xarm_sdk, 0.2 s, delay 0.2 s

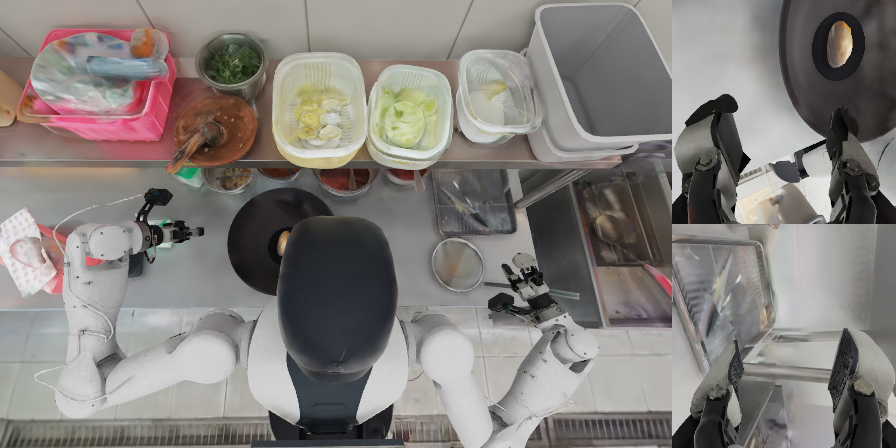R 216 -528 243, 92 34 -19, 23 -10 97, 67. L 302 407 246, 36 -42 -83, -17 -91 38, 61. Camera 36 -8 1114, 32 -1 -95, 0 -100 1
right.set_servo_cartesian([215.9, -527.7, 242.8, 101.1, -9.7, 108.7])
right.set_gripper_position(474)
left.set_servo_cartesian([302.2, 407.2, 246.5, 155.6, -23.7, -0.3])
left.set_gripper_position(431)

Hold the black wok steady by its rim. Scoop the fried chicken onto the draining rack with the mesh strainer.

right.set_servo_cartesian([176.9, -551.9, 224.1, 103.5, 0.0, 110.6])
right.set_gripper_position(470)
left.set_servo_cartesian([306.7, 387.5, 217.1, 154.7, -16.1, -0.4])
left.set_gripper_position(427)
